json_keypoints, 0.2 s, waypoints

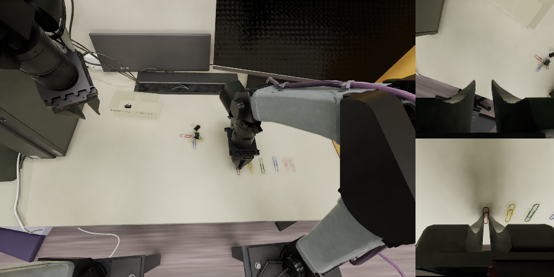R 257 -138 13, -1 -4 -100, -2 -100 4, 8. L 320 215 213, 36 15 -92, 38 -93 -1, 27. Camera 57 -5 544, 48 -8 -87, -7 -100 5
{"right": {"points": [257.8, -133.8, 132.7, 257.2, -124.1, 12.3, 256.5, -152.1, 13.3]}, "left": {"points": [277.7, 196.5, 323.6, 329.2, 193.5, 212.8, 311.6, 236.7, 213.3]}}

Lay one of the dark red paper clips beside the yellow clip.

{"right": {"points": [258.7, -135.3, 129.7, 257.8, -118.8, 9.5, 256.6, -154.7, 10.0]}, "left": {"points": [278.1, 197.4, 324.1, 329.2, 193.8, 213.2, 312.3, 236.3, 213.4]}}
